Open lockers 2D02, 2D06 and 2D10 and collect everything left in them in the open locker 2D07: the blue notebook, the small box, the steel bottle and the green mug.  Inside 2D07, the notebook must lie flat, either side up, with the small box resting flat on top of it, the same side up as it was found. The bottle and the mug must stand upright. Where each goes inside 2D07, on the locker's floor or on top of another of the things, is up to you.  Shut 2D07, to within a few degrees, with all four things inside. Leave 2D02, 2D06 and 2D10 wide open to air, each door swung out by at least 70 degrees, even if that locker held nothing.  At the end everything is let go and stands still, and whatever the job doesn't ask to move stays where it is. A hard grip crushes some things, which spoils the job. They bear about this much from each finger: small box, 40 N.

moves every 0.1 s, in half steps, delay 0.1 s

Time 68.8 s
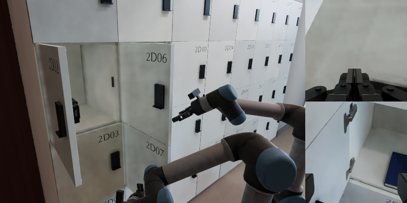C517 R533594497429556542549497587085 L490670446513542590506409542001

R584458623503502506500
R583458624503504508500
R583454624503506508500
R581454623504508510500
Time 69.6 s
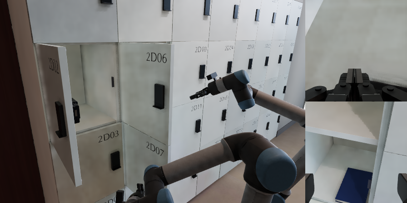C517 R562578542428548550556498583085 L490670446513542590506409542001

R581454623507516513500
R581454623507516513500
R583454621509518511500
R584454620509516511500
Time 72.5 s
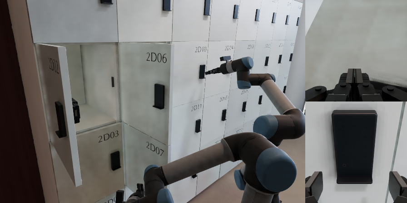C517 R602560623440536572577500564068 L490670446513542590506409542001

R463524540494500494500
R476514527499500499494
R480508523499500499494
R489504511499500501494
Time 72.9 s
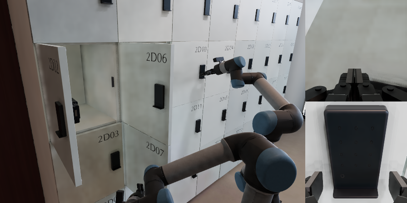C517 R596564630441541570577500564065 L490670446513542590506409542001

R496502504
hold
hold
hold
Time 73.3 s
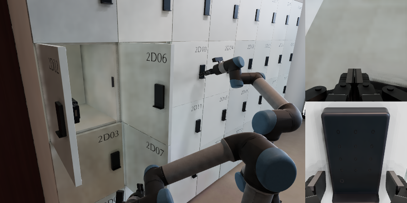C517 R595564631441540570577500564062 L490670446513542590506409542001

hold
R499502499500500500495
R499500499500500500495
R499500499500500500490
R500500500500500500495
R500500500500500500495
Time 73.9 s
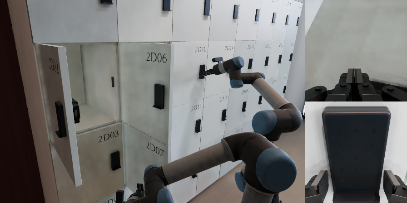C517 R595564631441541570577500564055 L490670446513542590506409542001

hold
R500500500500500500494
R500500500500500500494
R500500500500500500494
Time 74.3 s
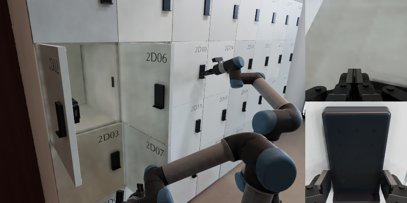C517 R595564631441541570577500564051 L490670446513542590506409542001

R501500499
R508500489500504500500
R517500477500510500500
R524502464500516500490
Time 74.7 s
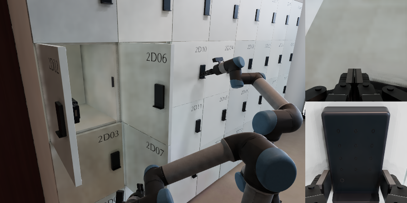C517 R596564630442540571578500563050 L490670446513542590506409542001

R525502460500518500490
R525502457500518500490
R524502459499518499490
R522502457499518499490
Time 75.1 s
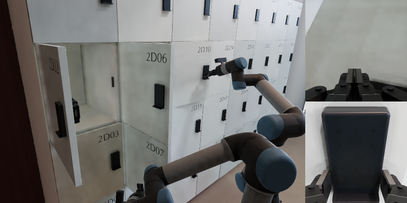C517 R600564623450540577584500554050 L490670446513542590506409542001

R522502455499518499490
R521502453500518500490
R520502455500518500490
R518502453500518500490
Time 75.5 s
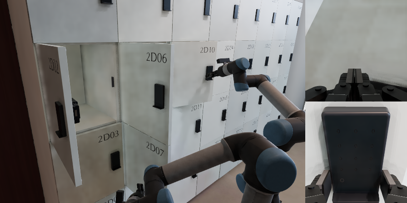C517 R604564615460541582590500544050 L490670446513542590506409542001

R517502455500518500490
R515502456500518500490
R512502462500516500490
R507502476500510500490
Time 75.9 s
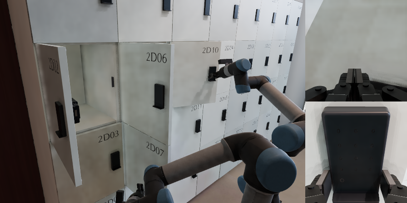C517 R607564606469541586594500534050 L490670446513542590506409542001

R503502491
hold
hold
hold
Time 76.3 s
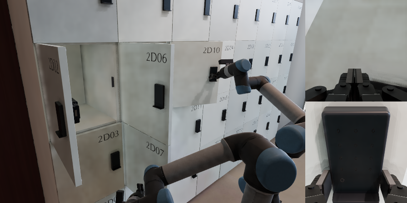C517 R608564604471540587595500531050 L490670446513542590506409542001

R500502500499500499536
R500502500499500499536
R500502500500500500536
R500500503500500500526
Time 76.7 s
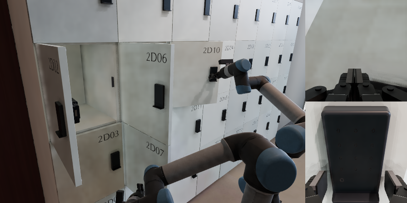C517 R608564604472541587595500531065 L490670446513542590506409542001

R506496489500500497514
R513490476499498496500
R532502481494490480500
R547516495490484465500
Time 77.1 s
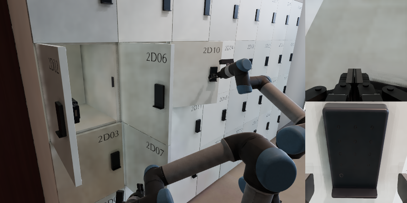C517 R609564602472542586595498532085 L490670446513542590506409542001

R562534517487474451500
R565540525486470446500
R567542538486462449500
R562542539486458452500
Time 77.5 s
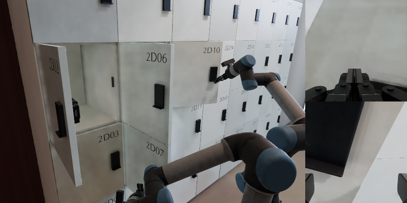C517 R620571605473558577584475548085 L490670446513542590506409542001

R554542548486454460500
R547542549486454466500
R534542556487450476500
R527542561489448483500
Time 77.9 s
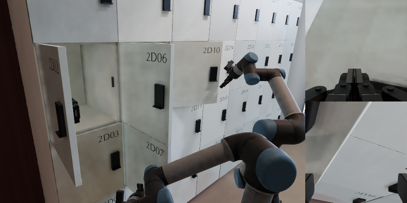C517 R629579613469572563559463572085 L490670446513542590506409542001

R507544566489446494500
R496544569489446503500
R476544567486448517500
R466542562486450526500
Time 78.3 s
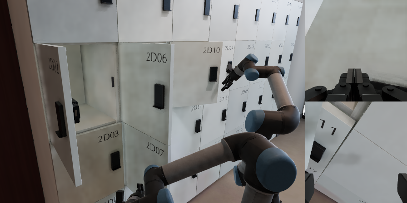C517 R630588625453577544530468590085 L490670446513542590506409542001

R451542547480458537500
R442540536476462541500
R441530517471472541500
R445522507468478538500
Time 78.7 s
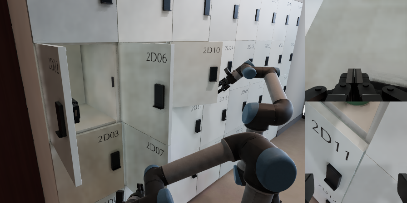C517 R621595632428567518510485598085 L490670446513542590506409542001

R462512490476488527500
R476506482485492518500
R494500469494498506500
R500500463
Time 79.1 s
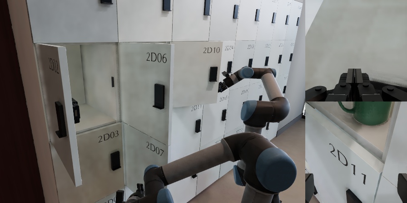C517 R615598631417556503504500600085 L490670446513542590506409542001

R508498458
R508498455
R512496450
R512498448
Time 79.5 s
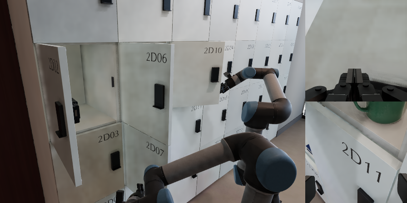C517 R616598624417556502504501600085 L490670446513542590506409542001

R512498436501498501500
R512498428
R509498414
R509498405
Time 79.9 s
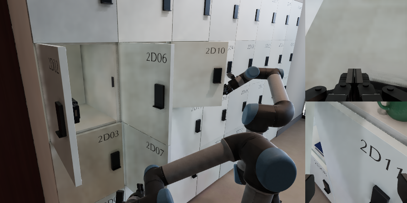C517 R619598612417556502503501600085 L490670446513542590506409542001

R499500387500498500500
R494500376
R478500366500496500500
R469498363
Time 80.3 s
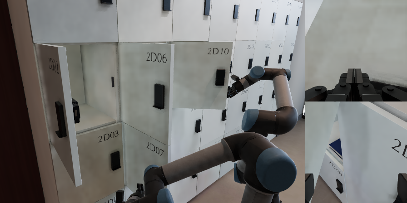C517 R618598592417556501502501600085 L490670446513542590506409542001

R454500365501496499500
R444500369501496499500
R430502377
R419500383500496500500
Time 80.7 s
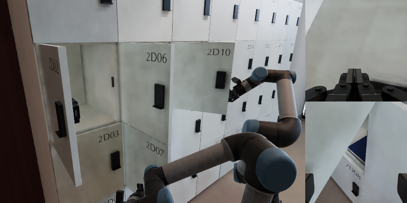C517 R610598568417556499499500600085 L490670446513542590506409542001

R407502397500494500500
R403500407500494500500
R405500428500494500500
R411498443
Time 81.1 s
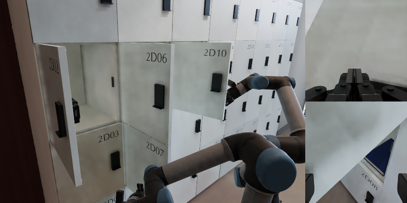C517 R594598550418557497496500600085 L490670446513542590506409542001

R416500462499496501500
R421500472499496501500
R426500489
R426500498500496500500
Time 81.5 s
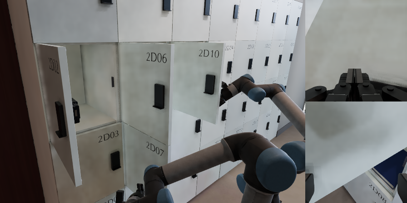C517 R579597543417556494493500600085 L490670446513542590506409542001

R435502512503498500500
R441502520
R475492554514514500500
R505482581524528501500
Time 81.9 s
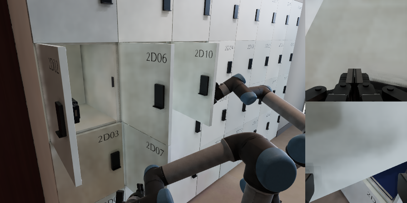C517 R568597546417556495493498600085 L490670446513542590506409542001

R532458607528548505500
R539444614524556510500
R542426614516562518500
R540422610510562521500
